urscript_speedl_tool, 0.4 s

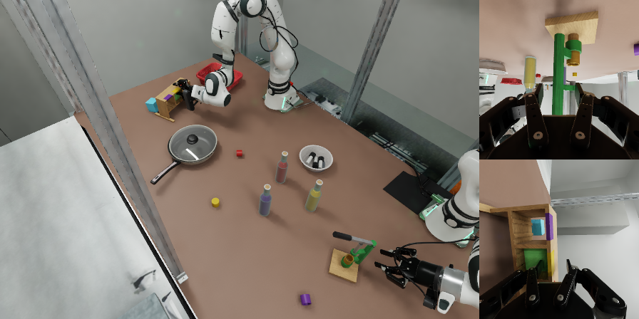R -363 963 1358, -86 14 49, -12 -99 7, 58. L 485 955 368, -70 46 55, -60 3 -80, 51. Camera 1100, 0 76 65, 100 0 0

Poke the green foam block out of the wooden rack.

speedl(in_tool([-0.001, 0.005, 0.038, 0.00, 0.00, 0.00]), a=5) # right
rq_move(87) # right
speedl(in_tool([0.000, 0.000, 0.000, 0.00, 0.00, 0.00]), a=5) # left
rq_move(110) # left
